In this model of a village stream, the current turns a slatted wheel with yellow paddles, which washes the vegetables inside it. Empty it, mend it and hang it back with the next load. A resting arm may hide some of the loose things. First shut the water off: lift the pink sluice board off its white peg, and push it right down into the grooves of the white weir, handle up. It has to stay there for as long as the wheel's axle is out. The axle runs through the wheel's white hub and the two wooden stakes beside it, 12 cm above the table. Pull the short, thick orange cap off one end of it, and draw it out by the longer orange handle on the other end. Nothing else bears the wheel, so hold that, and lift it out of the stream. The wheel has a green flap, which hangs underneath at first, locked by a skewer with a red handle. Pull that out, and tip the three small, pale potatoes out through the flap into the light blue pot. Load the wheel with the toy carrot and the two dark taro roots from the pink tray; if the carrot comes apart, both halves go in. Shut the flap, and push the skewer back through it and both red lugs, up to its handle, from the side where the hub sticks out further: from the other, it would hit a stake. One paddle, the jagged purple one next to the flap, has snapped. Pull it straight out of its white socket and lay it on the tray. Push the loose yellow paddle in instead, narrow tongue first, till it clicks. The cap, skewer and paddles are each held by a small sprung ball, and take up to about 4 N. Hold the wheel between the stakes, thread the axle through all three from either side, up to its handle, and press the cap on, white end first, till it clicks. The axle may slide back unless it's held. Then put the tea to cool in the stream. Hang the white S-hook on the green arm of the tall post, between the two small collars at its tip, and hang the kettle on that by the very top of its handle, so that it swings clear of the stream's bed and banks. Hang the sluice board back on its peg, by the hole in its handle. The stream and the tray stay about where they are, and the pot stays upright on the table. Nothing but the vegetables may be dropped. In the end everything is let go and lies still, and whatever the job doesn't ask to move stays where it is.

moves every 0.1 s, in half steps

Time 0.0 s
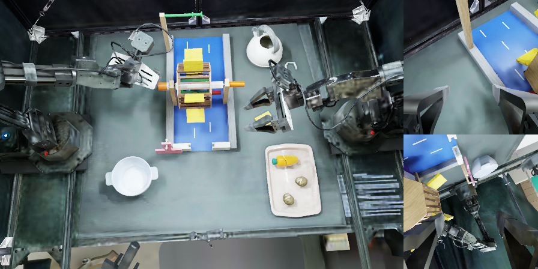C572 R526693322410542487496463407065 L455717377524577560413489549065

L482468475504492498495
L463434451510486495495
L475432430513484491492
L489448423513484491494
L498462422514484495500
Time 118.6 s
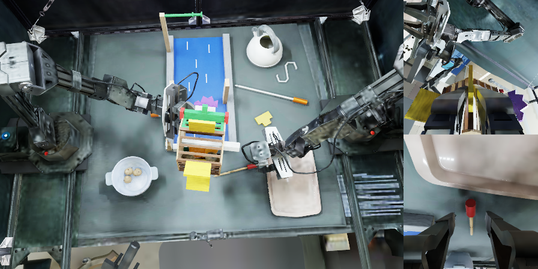C572 R539737301449585489522501403037 L503685316592482466494581442006

R502496500
R502496496
R494506494
R488516493
R484528493
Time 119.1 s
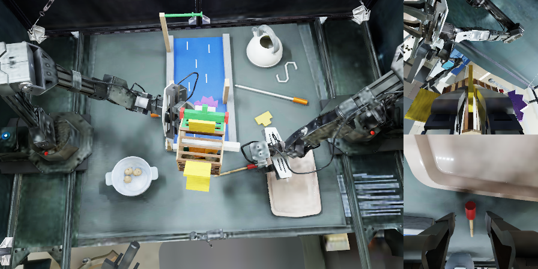C572 R539739301449585489521500402037 L503685316592482466494581442006

R480528493
R482516493
R484502495
R486496497500498502470
R488496497498500502470
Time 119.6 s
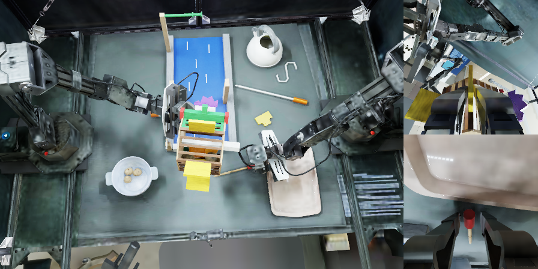C572 R538743300449585488523501403019 L503685316592482466494581442006

R488496497498502502483
R490496497500502502494
R492496497500500502494
R496498498500500500494
R496478502500502502490
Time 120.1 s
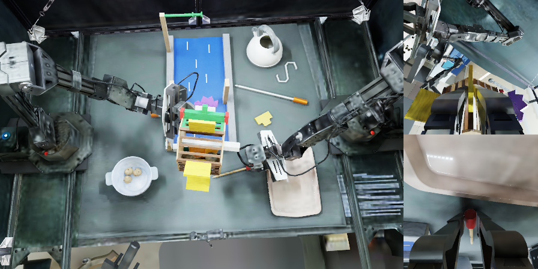C572 R537742300449585488523501403013 L503685316592482466494581442006

R500460500
R502424498498506502490
R518396497496518498490
R533376492496528496490
R543370489496526496490
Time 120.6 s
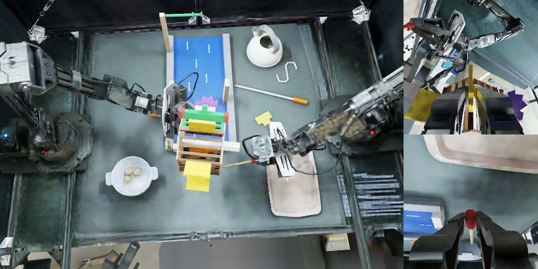C572 R540724301449586495513502401013 L503685316592482466494581442006

R543370493498524498490
R538370501498522500490
R534368502500520502490
R530368506500518502490
R528368506500516504490
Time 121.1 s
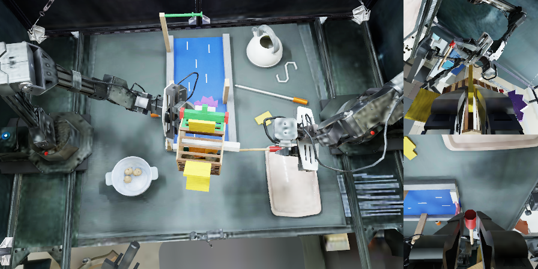C572 R547695302449586504496502400013 L503685316592482466494581442006

R521366510498514506490
R519366511498510506490
R515366515497508508490
R513366515499506508490
R499408510500504506490
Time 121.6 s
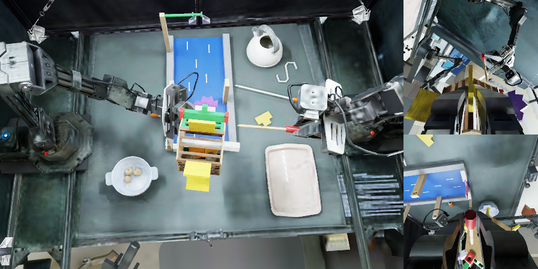C572 R551667305446584507487500401013 L503685316592482466494581442006

R490452503
R484482503
R482488503
R482488505
R482490503
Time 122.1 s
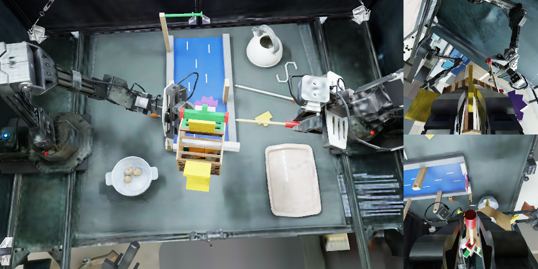C572 R548663306445584507487500401013 L503685316592482466494581442006

R486494501
R490494501
R494496500
R494496500
R496496500
R496496500
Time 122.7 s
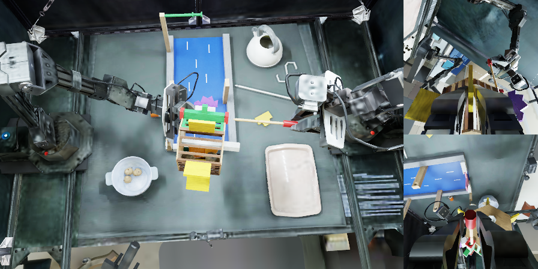C572 R547662306445584507487500401013 L503685316592482466494581442006

R496498502
hold
hold
hold
hold
R498502502500500502508
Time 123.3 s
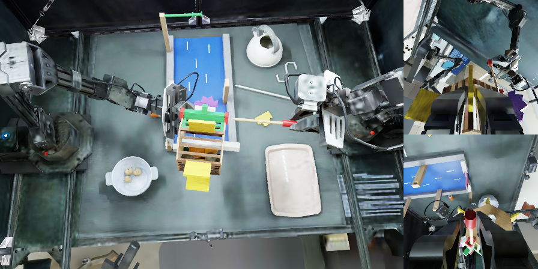C572 R547662306445583507487500401013 L503685316592482466494581442006

R496502502500502502500
R496504502
R496508504498504500500
R492508503
R492508503
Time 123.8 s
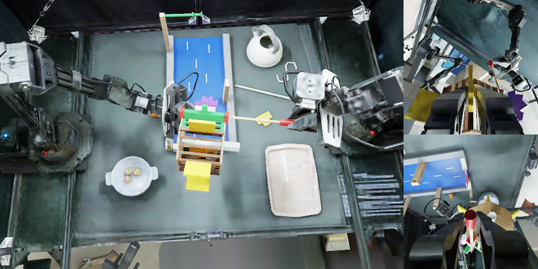C572 R545661306444582507487499401013 L503685316592482466494581442006

R490508503
R490506501
R488504503
R484502503
R480500505
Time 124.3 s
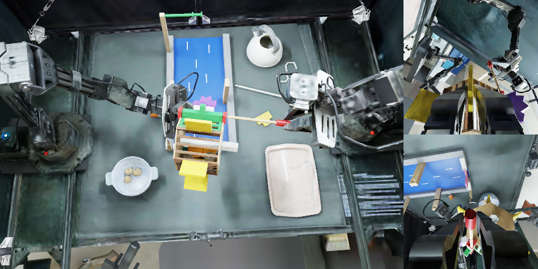C572 R544663306445583507486499401013 L503685315592482466494581442006

R480498505
R483498507
R490496505
R494498504
R496498504
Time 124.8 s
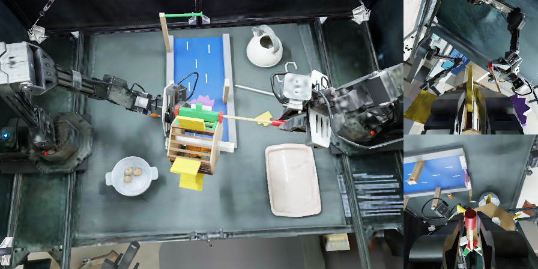C572 R541663307445583507487499401013 L503685316592482466494581442006

R496498504
R496498504
hold
hold
hold
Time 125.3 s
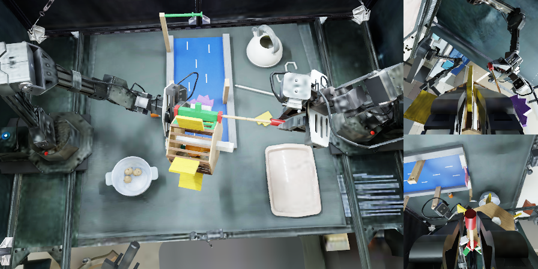C572 R541663307445583507486499401013 L503685316592482466494581442006

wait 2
R500498502498502498500 L500502500500498502494
R500496504498502496500 L500502500500496504494
R498492502498502494500 L498502498500494504494
R496492500 L496496496500494502494
R496492498500498494500 L494492498502494502494
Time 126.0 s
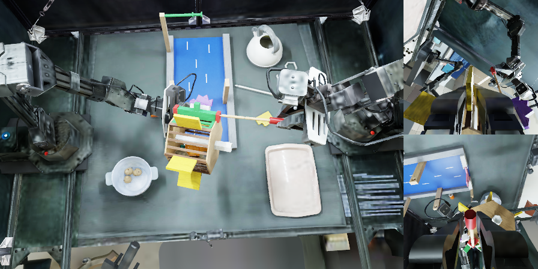C572 R540661307447585507484498401013 L503686316594485469493581441006

R496492498 L494490498
R496492498500498496500 L494492498502496502494
R496492498498500496500 L494494498502494502494
R496496498500498494500 L494492498
R496496500 L494494498500494502494
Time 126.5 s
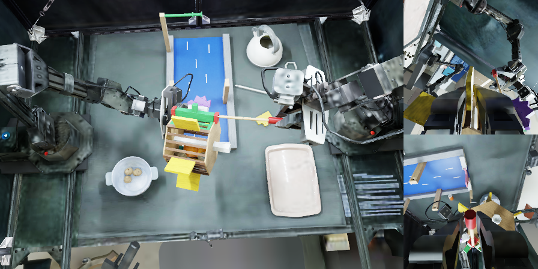C572 R539660307450586506485499401013 L502686315595487472493581442006

R494496500500500496500 L496494500500494502494
R494496500 L496494500
R492496501500500496500 L496494502500494502494
R492496503500500496500 L496496502502492502494
R490496501 L496492502502494502494
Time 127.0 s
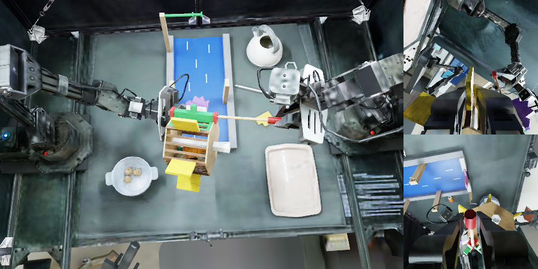C572 R538658306452588506486499401013 L501685315596489475494581442006

R486494501502500498500 L496490502500494500494
R488498503 L498492502
R492500503 L500496502
R494498506
R494498506
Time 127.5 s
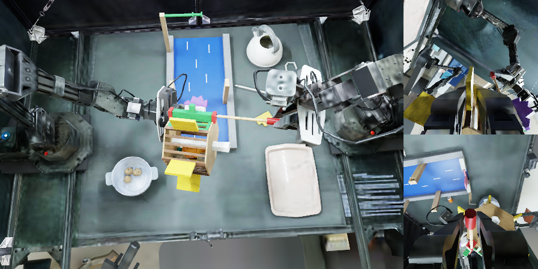C572 R537658306454588506486499401013 L500684315597488477496581442006

R494498506
R494498506
R494498506
R494498506
R495500508
R496500506
R496498506
R494500506
R496500506
R502500504
R510498501502498500500
R518498501
R524500500502500498500
R523502494501502492500
R521504489499502486500
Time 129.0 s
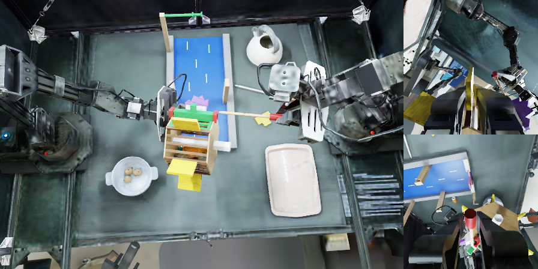C572 R539657308455589509483501401013 L500685315597490478495581442006

R515500483497502486500 L500494498
R511498481497502488500
R509498481497504488500
R509496481497504488500
R503496480495502490500 L500494500
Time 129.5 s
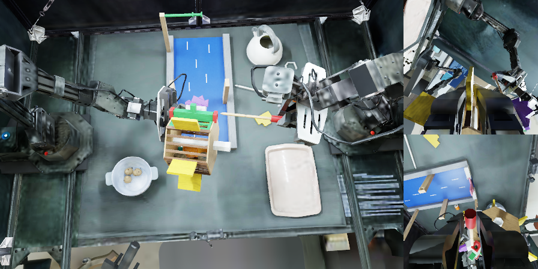C572 R539656306463592510478502402013 L500685315597490478495581442006

R500496478495500492500
R499496480496500496500
R503498486
R507498488
R509500491
